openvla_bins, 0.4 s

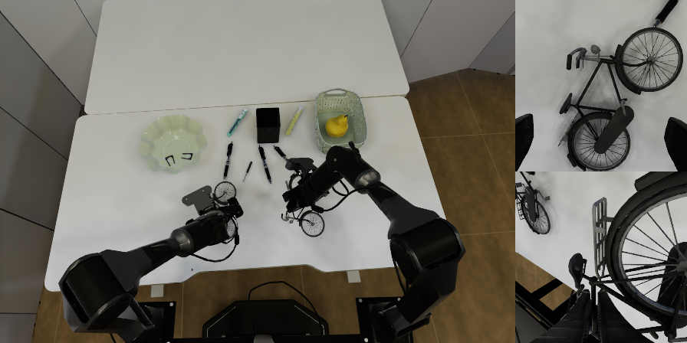R 93 96 874, -47 55 69, 81 -4 58, 3. L -120 124 907, -10 1 99, 88 -47 10, 99. Camera 960, -1 -42 -91

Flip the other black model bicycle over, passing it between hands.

125 127 108 165 101 92 0 138 125 109 116 151 111 255
